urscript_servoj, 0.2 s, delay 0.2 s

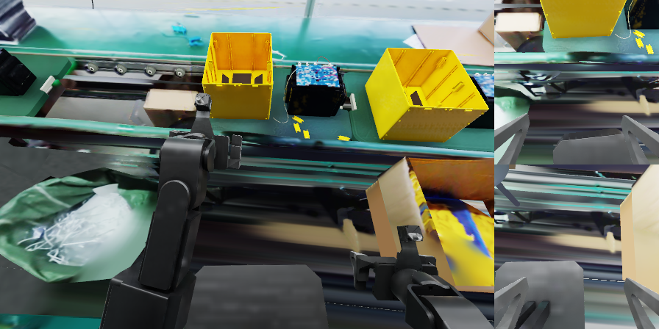R joints 22 50 55 -131 -34 -66 26, 268 -248 154, 56 -2 -83, -3 -100 0, 99. L joints 1 2 -15 115 -6 7 -78, 501 110 241, 63 -7 -77, -11 -99 0, 99. Torso joints 14. Base. Camera 217 27 667, 48 0 -88, -1 -100 -1
servoj([0.3856, 0.8750, 0.9618, -2.2904, -0.5869, -1.1473, 0.4503]) # right
rq_move(2) # right
servoj([0.0177, 0.0369, -0.2696, 2.0077, -0.0981, 0.1250, -1.3542]) # left
rq_move(2) # left
set_torso([0.014])
set_base([0.000, 0.000, 0.0000])

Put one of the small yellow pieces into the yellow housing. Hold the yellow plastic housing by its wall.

set_base([0.019, 0.000, 0.0040])
